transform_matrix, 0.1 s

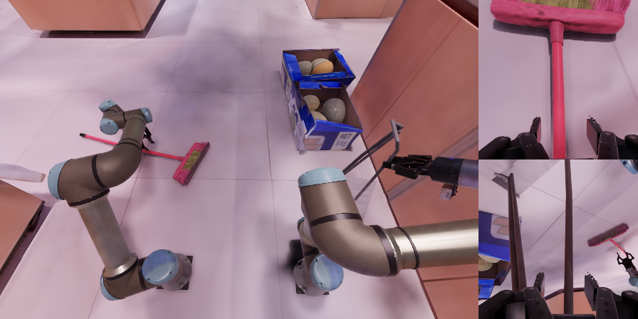R 316 -496 472, 57 58 -59, -58 79 21, 49. L 643 571 101, -8 -35 -93, -97 23 0, 56. Camera -83 8 1058, 56 2 -83, 3 -100 0
right matrix: -0.582 -0.582 0.567 0.316 -0.222 0.785 0.578 -0.496 -0.782 0.211 -0.586 0.472; gripper: 0.049
left matrix: -0.211 -0.974 -0.083 0.643 -0.909 0.226 -0.350 0.571 0.360 0.002 -0.933 0.101; gripper: 0.056

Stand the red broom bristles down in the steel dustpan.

right matrix: -0.581 -0.580 0.572 0.285 -0.223 0.789 0.573 -0.517 -0.783 0.205 -0.587 0.495; gripper: 0.058
left matrix: -0.210 -0.974 -0.084 0.645 -0.909 0.227 -0.350 0.570 0.360 0.003 -0.933 0.061; gripper: 0.050
